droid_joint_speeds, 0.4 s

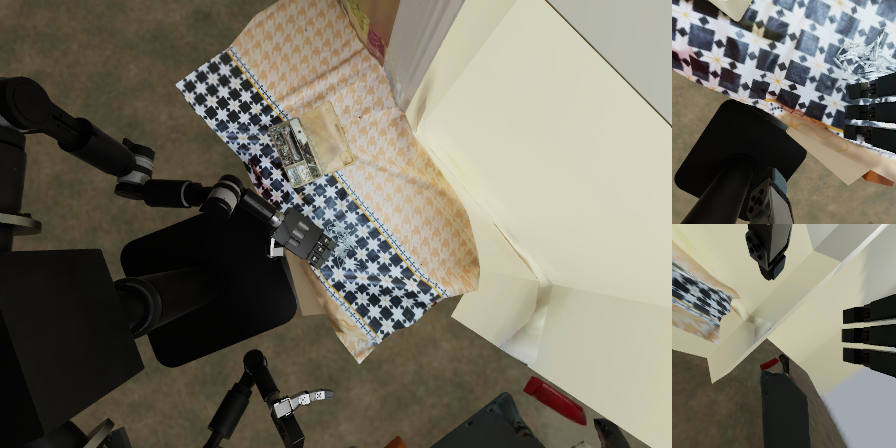R joints 95 -73 -123 -49 86 -126 -10, 344 -468 196, 92 0 -39, -1 100 -3, 114, tips -112 -40 144, -161 -173 131, -136 -196 131, -109 -214 123. L joints -93 -95 -83 93 150 48 38, 370 -8 56, -43 19 -88, 85 -24 -47, 114, tips -111 42 144, -160 173 129, -135 195 124, -107 211 116. Camera 519 -35 1200, 2 4 -100, 93 -37 0

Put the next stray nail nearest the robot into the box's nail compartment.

[0.00, 0.00, 0.00, 0.00, 0.00, 0.00, 0.00, 0.00, 0.000, 0.000, 0.000, 0.000, 0.000, 0.000, 0.000, 0.000, 0.000, 0.000, 0.000, 0.000, -0.11, 0.32, 0.07, 0.00, -0.43, 0.15, 0.07, 0.00, 0.000, 0.000, 0.000, 0.000, 0.000, 0.000, 0.000, 0.000, 0.000, 0.000, 0.000, 0.000]
